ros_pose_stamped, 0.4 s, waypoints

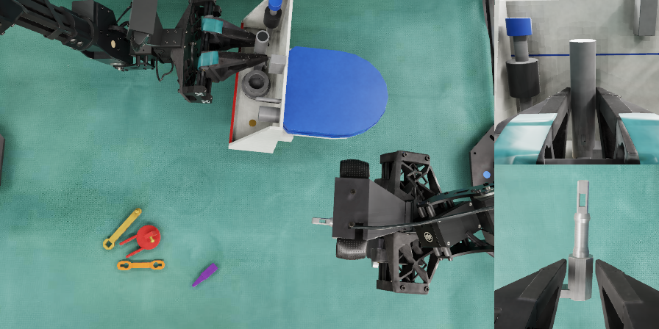R -92 -150 186, 4 30 -95, 100 -6 2, 18. L 158 -20 137, -6 -96 25, -100 7 1, 18. Camera -143 22 801, 20 -4 -98, 2 -100 4
right_pose: {position: {x: -0.0925, y: -0.1498, z: 0.1864}, orientation: {x: -0.720, y: -0.677, z: -0.116, w: 0.097}}
right_gripper: {position: 0.0178}
left_pose: {position: {x: 0.1577, y: -0.0202, z: 0.1369}, orientation: {x: 0.420, y: -0.443, z: 0.538, w: 0.582}}
left_gripper: {position: 0.0175}

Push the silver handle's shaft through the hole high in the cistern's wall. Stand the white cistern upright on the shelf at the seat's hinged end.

right_pose: {position: {x: -0.0903, y: -0.1503, z: 0.1861}, orientation: {x: -0.722, y: -0.675, z: -0.116, w: 0.097}}
right_gripper: {position: 0.0000}
left_pose: {position: {x: 0.1577, y: -0.0203, z: 0.1334}, orientation: {x: 0.420, y: -0.444, z: 0.538, w: 0.581}}
left_gripper: {position: 0.0000}
